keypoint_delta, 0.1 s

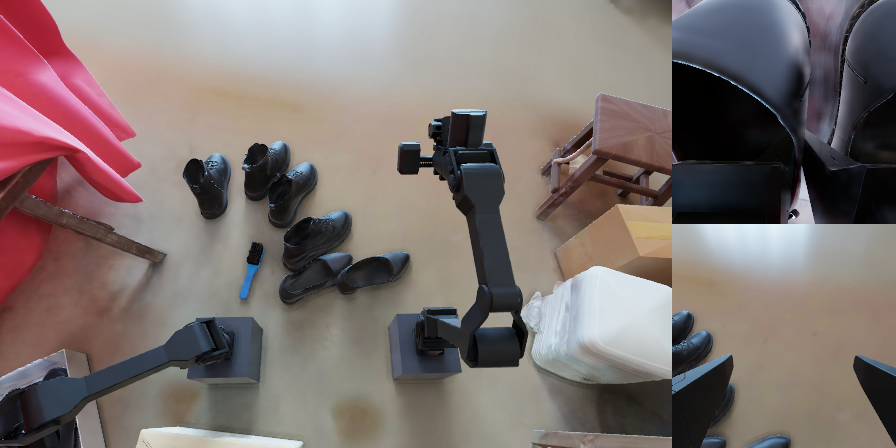R 222 647 514, -2 64 77, 100 0 2, 86. L -690 1014 -60, 4 96 26, -87 16 -46, 3. Camera 1085, 1 89 46, 100 -1 0

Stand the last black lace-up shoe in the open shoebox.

R500500500495500500504500500 L500504500503500502496501497
